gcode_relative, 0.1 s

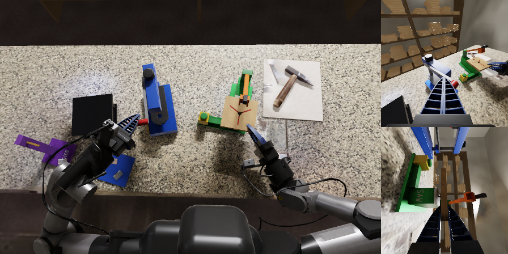R 431 -185 122, 85 53 0, 0 0 100, 14. L 413 223 283, 80 -54 -26, -56 -83 0, 0. Camera 147 1 1083, 28 5 -96, 2 -100 -4

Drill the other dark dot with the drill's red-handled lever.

T1 G91 G1 X-0.6 Y-0.1 Z-1.2 A0.0 B0.0 C0.0 S0.0
